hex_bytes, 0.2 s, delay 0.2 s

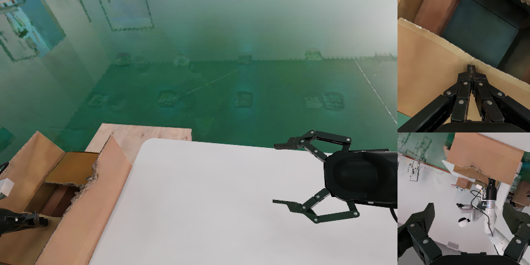R 99 346 186, -88 38 30, -17 34 -92, 94. L -548 606 195, -3 95 30, 94 -7 32, 0. Camera 700, -8 76 65, 99 11 0

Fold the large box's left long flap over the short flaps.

80080080080080080000096E7DE70487D81E6DCFFF
